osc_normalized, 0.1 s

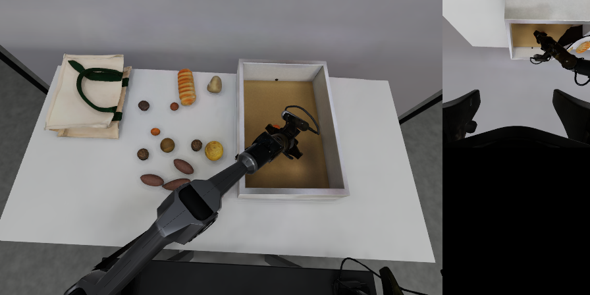R 107 -295 328, 90 4 -43, -5 100 -1, 99. L 474 -170 44, 45 -47 -76, 71 71 -1, 22. Camera 160 47 758, 35 2 -94, 6 -100 0

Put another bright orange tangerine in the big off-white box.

[0.000, 0.000, 0.000, 0.000, 0.000, 0.000, -1.00, 0.000, 0.013, -0.028, 0.000, 0.000, 0.000, 0.61]
